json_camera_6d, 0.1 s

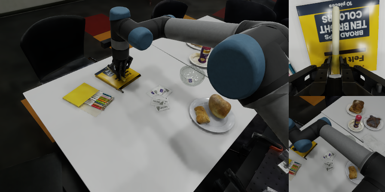R -112 -102 891, -7 70 71, 72 -45 53, 15. Camera 608, 7 -70 -71
{"arm": {"position": [-0.112, -0.102, 0.891], "rotation": [-0.692, -0.545, 0.473, 0.718, -0.454, 0.528], "gripper": 0.015}}

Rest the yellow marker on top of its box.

{"arm": {"position": [-0.112, -0.101, 0.891], "rotation": [-0.692, -0.545, 0.473, 0.718, -0.454, 0.528], "gripper": 0.030}}
